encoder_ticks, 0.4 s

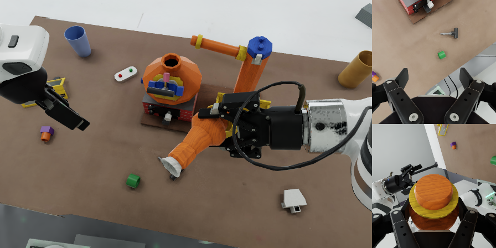R joints 65 -33 -28 -142 71 137 6, 341 2 362, -5 95 -29, -30 -30 -91, 73. L joints -30 -44 9 -135 -6 101 14, 338 275 324, 8 -26 -96, -54 -82 17, 87. Camera 140 4 763, 45 8 -89, 19 -98 1
2782,1672,1733,438,2853,3602,2111,73,1704,1549,2153,517,1980,3200,2202,87

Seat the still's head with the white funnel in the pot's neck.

2842,1730,1622,423,2996,3491,2050,33,1691,1619,2080,582,1915,3216,2065,88
